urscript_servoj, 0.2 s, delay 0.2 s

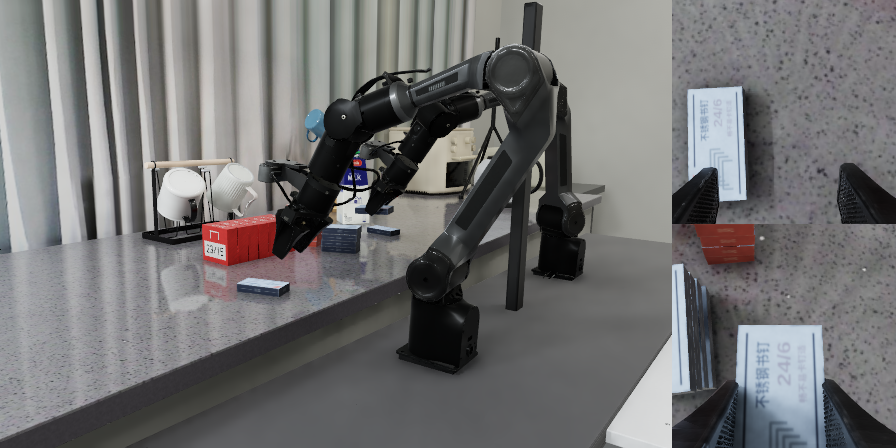R joints 59 102 -79 -31 54 60, 304 2 90, 57 9 -82, 21 -98 4, 35. L joints 5 65 -38 7 43 -12, 247 338 70, 46 13 -88, 23 -97 -3, 60. Camera -344 999 261, 59 -79 -17, -80 -60 1
servoj([1.0377, 1.7885, -1.3822, -0.5415, 0.9499, 1.0506]) # right
rq_move(166) # right
servoj([0.0873, 1.1285, -0.6709, 0.1191, 0.7584, -0.2127]) # left
rq_move(102) # left

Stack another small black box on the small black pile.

servoj([1.0893, 1.9094, -1.6019, -0.4741, 0.9554, 0.9097]) # right
rq_move(193) # right
servoj([0.3925, 0.9763, -0.4877, -0.1303, 0.5889, 0.2132]) # left
rq_move(101) # left
